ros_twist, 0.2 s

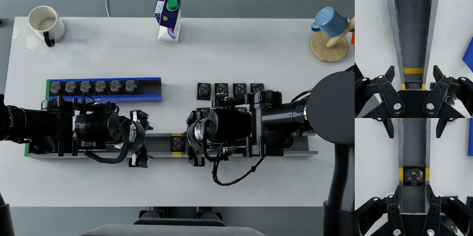R 273 -39 78, 0 25 -97, 100 0 0, 50. L 275 65 71, 1 -31 -95, 100 -1 1, 78. Camera 149 -1 904, 23 -1 -97, -1 -100 1

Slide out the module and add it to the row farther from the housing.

right_twist: {linear: {x: 0.003, y: 0.035, z: -0.001}, angular: {x: 0.00, y: -0.01, z: -0.03}}
right_gripper: {position: 0.046}
left_twist: {linear: {x: -0.001, y: 0.031, z: -0.019}, angular: {x: 0.00, y: 0.00, z: 0.00}}
left_gripper: {position: 0.078}
